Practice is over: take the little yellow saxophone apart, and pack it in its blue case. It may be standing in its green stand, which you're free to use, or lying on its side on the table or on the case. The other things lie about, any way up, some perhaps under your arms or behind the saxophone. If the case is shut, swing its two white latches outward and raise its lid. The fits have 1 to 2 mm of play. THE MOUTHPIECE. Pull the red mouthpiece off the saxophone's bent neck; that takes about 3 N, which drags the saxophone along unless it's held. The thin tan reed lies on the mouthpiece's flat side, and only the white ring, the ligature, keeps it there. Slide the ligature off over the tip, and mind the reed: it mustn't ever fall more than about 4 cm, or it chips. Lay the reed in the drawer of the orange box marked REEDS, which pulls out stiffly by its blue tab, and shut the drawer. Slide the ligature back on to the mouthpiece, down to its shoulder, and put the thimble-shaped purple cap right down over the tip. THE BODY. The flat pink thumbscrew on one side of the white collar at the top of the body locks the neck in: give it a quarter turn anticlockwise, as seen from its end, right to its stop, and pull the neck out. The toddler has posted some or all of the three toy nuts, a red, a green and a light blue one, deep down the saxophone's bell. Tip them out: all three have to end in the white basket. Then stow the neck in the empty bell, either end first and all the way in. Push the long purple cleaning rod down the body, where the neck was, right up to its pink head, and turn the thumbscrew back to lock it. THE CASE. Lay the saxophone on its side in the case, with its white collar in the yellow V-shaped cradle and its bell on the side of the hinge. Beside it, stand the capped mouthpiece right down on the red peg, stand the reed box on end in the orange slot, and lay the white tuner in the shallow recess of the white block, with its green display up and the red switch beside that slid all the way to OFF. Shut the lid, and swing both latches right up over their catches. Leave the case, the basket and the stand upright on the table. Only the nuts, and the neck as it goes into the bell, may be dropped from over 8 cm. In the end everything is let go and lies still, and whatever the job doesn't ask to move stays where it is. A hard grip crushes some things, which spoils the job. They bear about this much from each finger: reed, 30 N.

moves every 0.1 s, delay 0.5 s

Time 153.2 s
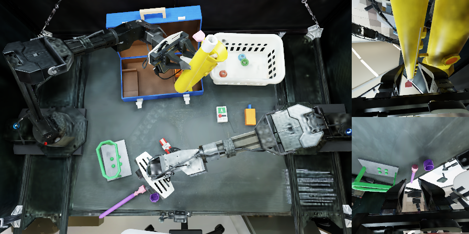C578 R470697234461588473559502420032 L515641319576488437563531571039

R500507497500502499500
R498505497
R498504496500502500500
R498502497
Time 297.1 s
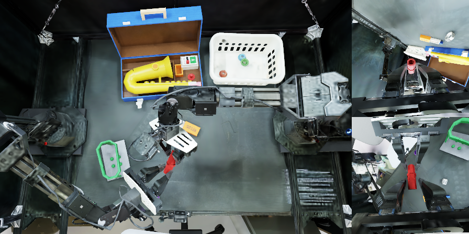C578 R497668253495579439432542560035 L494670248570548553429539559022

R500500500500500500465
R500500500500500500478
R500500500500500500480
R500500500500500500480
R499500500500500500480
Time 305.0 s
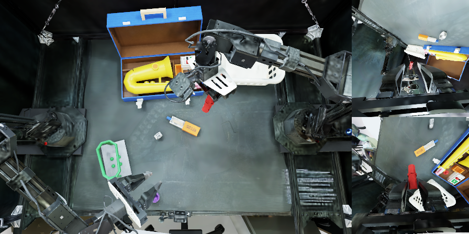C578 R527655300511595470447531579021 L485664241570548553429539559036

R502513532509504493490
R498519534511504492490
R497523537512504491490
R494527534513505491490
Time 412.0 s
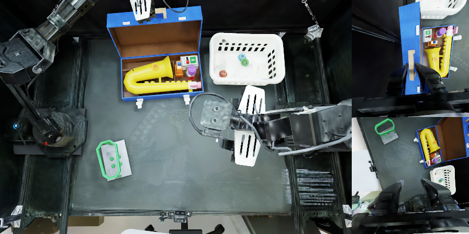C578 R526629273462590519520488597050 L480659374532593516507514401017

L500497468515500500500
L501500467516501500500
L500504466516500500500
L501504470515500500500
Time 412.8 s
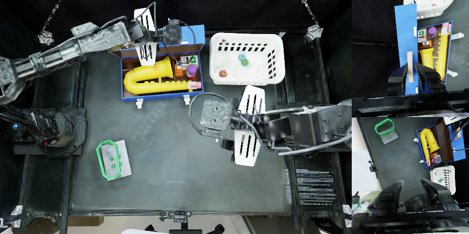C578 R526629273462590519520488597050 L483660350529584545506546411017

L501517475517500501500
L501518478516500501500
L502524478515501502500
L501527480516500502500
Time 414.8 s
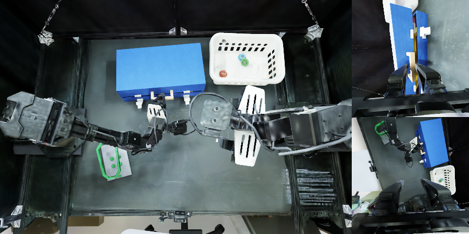C578 R526629273462590519520488597050 L486696315527543586501589455017

L500504501503499499500
hold
L501498501
L502497501
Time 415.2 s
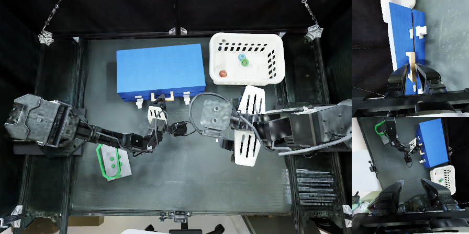C578 R526629273462590519520488597050 L486699314527542587500590457017

L502496501
L502497501
L501498500
hold
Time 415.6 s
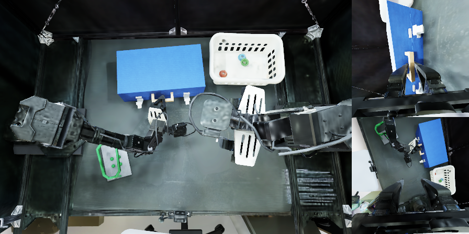C578 R526629273462590519520488597050 L485701314527541587500591458017

hold
hold
R498511504501504502478 L500500500500500500514
R495521508502508504478 L500500501500500500514
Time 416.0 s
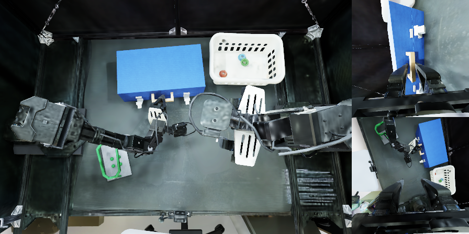C578 R526629273462590519520488597050 L486701315527539588501591459017

R494532513504512505487 L500500500500500500508
R493537514505514506500
R495532512505512505500
R494533512505511505500 L498497494
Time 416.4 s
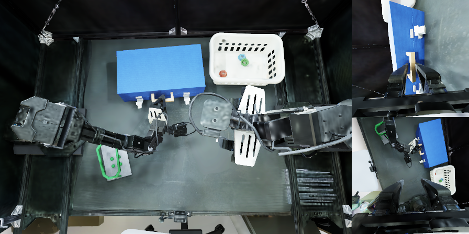C578 R526630273462590519521488597046 L486701315527539588501591459019

R494535515506513506500 L496495487
R495532513505511505500 L496493485
R494534513505511504500 L492484487501500496500
R494537514506513505500 L487474490502498492500
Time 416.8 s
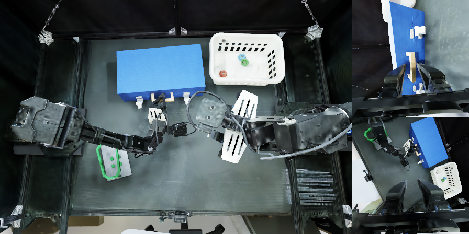C578 R524639276460588527534487593029 L486701315527539588501591459030

R495532513506511504500 L486473493502498491500
R496529511505510503500 L484471502502498491500
R495528511505510503500 L481467511503497490500
R496530513505511504500 L479463517503497489500
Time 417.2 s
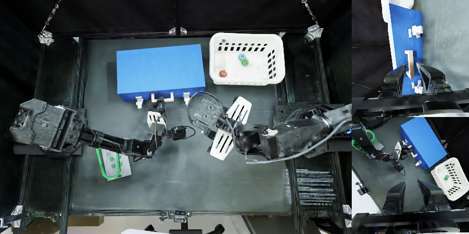C578 R521651280459583538551486585029 L485700311527538588501592460030

R497522510505508502500 L483472514503497492500
R497521509505507502500 L483473518503497493500
R497524510505509503500 L481470521503497493500
R497527511505511504500 L479465524503497492500
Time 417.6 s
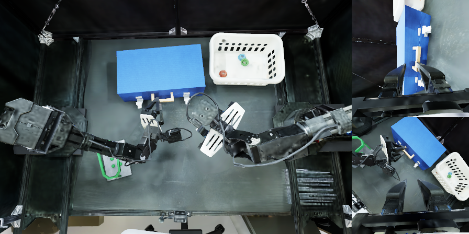C578 R519662284461578548564485576029 L481692309529533590512592463030

R498520509504508503500 L483474519502497494500
R499519510504507502500 L483474519502497494500
R498522511505509503500 L482471521503497493500
R498525513506511503500 L479467524503497492500
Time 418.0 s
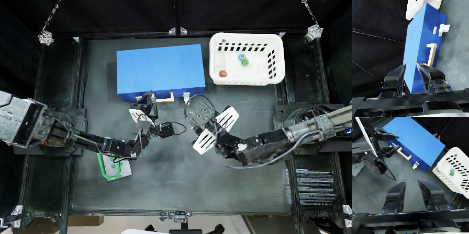C578 R517669287463575555572485568029 L477683312530527591521591466030

R500519511505508502500 L483476520502497495500
R500517511504508502500 L484476519502498495500
R499519512505510503500 L483474521503498495500
R499522513505512504500 L480469525503497494500
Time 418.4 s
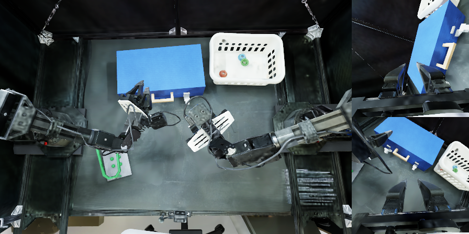C578 R515677290466571562581487558029 L471672318530521593531590469030

R499515511505509503500 L484478520502498496500
R497512511504509503500 L484477519502498496500
R496512512504510504500 L483476520503498496500
R496513513505511505500 L482474521503498495500
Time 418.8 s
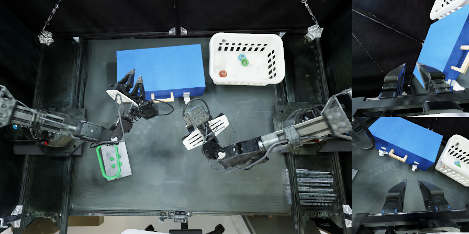C578 R514684292470567567586489550029 L467664323530517594539588472030

R498510513504510504500 L485478519502498496500
R497510513505511504500 L491488512
R497510514505512505500 L495497506
R498510513505512505500 L498501503
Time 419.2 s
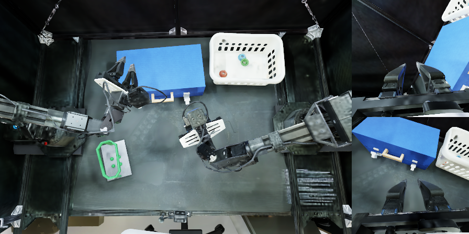C578 R513692294476563574592490538029 L461653330529512595547585475030

R498505512504510504500 L498502503
R498503511503508503500 L498502503
R499502511503507503500 L498502503
R500502511503507503500 L498502502
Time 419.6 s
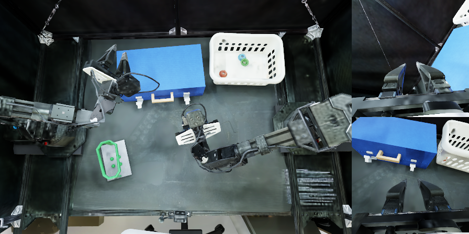C578 R512698297482559579596494526029 L457646335528509596553582477030

R499501511503507503500
R499501511503507503500
R500501510503506503500
R500498508502504502500
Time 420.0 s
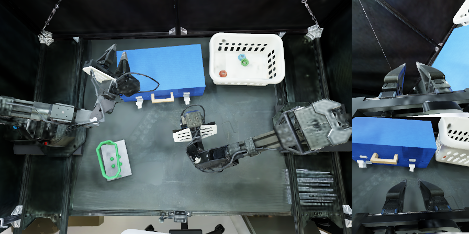C578 R511702299488556582599497517029 L457646335528509596552582478030

R500496507501503501500
R500495506
R501495506
R502495506
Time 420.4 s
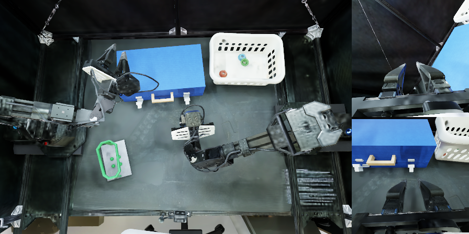C578 R511705301492554584599499510029 L457646335527509596551583478030

R501495506
R500495505
R500496503
R500497501
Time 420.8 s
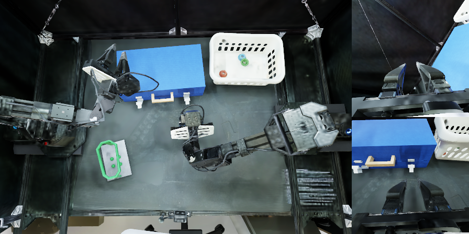C578 R511705301493553584600500509029 L457646335527509596551583478030

R499497500
R500498500
R500498500
hold
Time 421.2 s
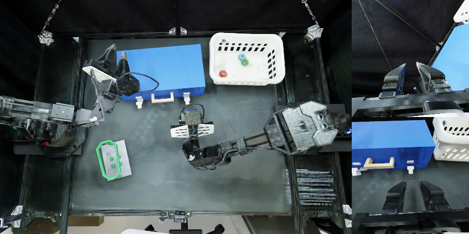C578 R511705302494553585600500507029 L457646335527509596551583478030

hold
hold
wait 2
R499500504
R497499508
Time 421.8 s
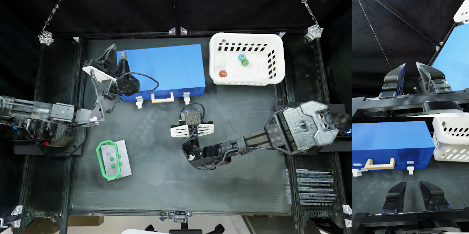C578 R511704303494553585600500507029 L457646335527509596551583478030

R497503513
R497506515
R498509514
R499508508
R501510507
R502511507
R503512508
R504512509
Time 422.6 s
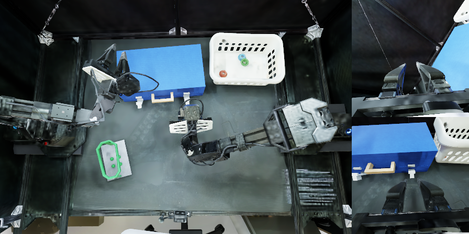C578 R510704306494553585600501506029 L457646335527509596551583478030

R504512508
R503512508
R503511505
R504509504
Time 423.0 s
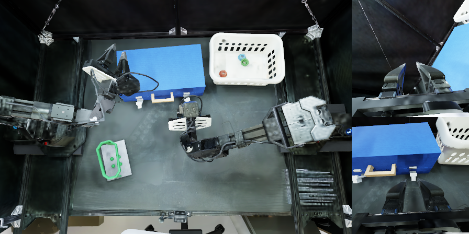C578 R508705309493553585600502507029 L457646335527509596551583478030

R504509504
R504509504
R504509504
R504509504
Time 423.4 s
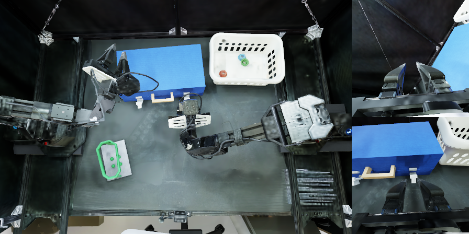C578 R508706311493553585600502507029 L457646335527509596551583478030

R504507503
R502503501
R500501498
R500500498
R500500498
hold
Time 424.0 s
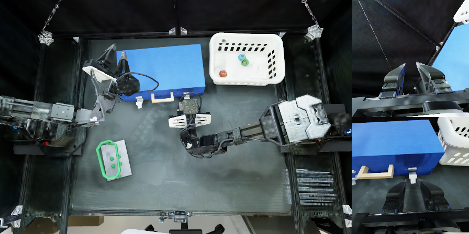C578 R509708312494553585600501507029 L457646335527509596551583478030

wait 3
R499500499499500500495
R499500499499500500495
R500500499500500499490
R499499499500500500490
R499499499500500500490
R499499500500500500492
